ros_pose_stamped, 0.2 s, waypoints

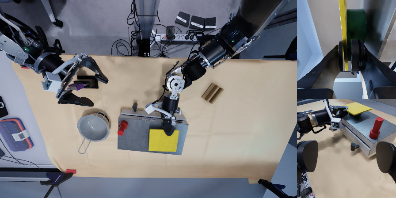R 250 -164 198, 63 77 -14, 77 -63 -1, 89. L 426 72 136, 99 -11 -1, -1 -2 -100, 9. Camera 148 1 553, 32 -2 -95, 0 100 -2
right_pose: {position: {x: 0.2504, y: -0.1641, z: 0.1977}, orientation: {x: -0.684, y: -0.323, z: -0.590, w: 0.282}}
right_gripper: {position: 0.0894}
left_pose: {position: {x: 0.4265, y: 0.0719, z: 0.1361}, orientation: {x: -0.478, y: 0.526, z: -0.529, w: 0.464}}
left_gripper: {position: 0.0095}

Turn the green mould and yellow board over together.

right_pose: {position: {x: 0.2504, y: -0.1641, z: 0.1975}, orientation: {x: -0.683, y: -0.322, z: -0.591, w: 0.285}}
right_gripper: {position: 0.0890}
left_pose: {position: {x: 0.4263, y: 0.0688, z: 0.1402}, orientation: {x: -0.469, y: 0.530, z: -0.530, w: 0.467}}
left_gripper: {position: 0.0000}
